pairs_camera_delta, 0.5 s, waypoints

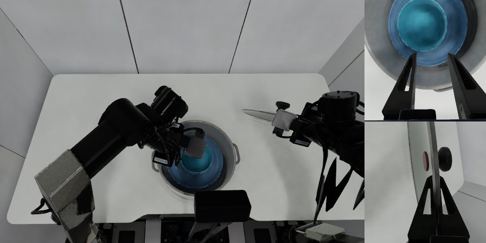R 307 -12 623, -11 -30 95, 29 -92 -26, 6. L -3 80 601, 42 37 83, -30 92 -26, 38. Camera 764, 1 -47 -88

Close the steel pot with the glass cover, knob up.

R: position x=-15 y=-6 z=-26 rotation rx=+20.4 ry=-0.7 rz=-12.1 grip=-6 | L: position x=+3 y=-26 z=-23 rotation rx=-7.2 ry=+1.5 rz=-20.8 grip=+12
